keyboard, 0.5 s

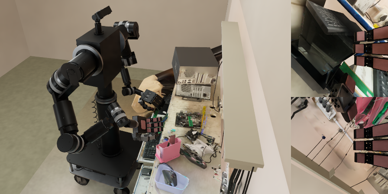R 89 1099 1221, 58 77 -25, 53 -12 84, 43, tips -24 93 159, -32 134 162, -35 156 139, -33 175 112. L 97 1397 1852, 6 63 -77, -97 22 11, 46, tips -23 -98 157, -28 -145 160, -36 -165 136, -35 -184 109. Camera 1323, 0 56 83, 100 0 0

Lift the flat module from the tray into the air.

R> x1 L> d3 f1 w2 i2 e1 l2 x1
